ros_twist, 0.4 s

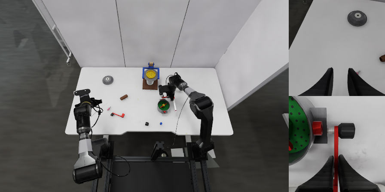R 378 -132 61, -2 4 -100, 100 9 -1, 5. L 239 371 245, 64 18 -75, 26 -97 -1, 18. Camera -151 46 1043, 47 0 -88, 2 -100 1

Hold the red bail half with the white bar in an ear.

right_twist: {linear: {x: -0.004, y: -0.005, z: 0.000}, angular: {x: 0.02, y: 0.01, z: -0.01}}
right_gripper: {position: 0.000}
left_twist: {linear: {x: 0.000, y: 0.000, z: 0.000}, angular: {x: 0.00, y: 0.00, z: 0.00}}
left_gripper: {position: 0.019}
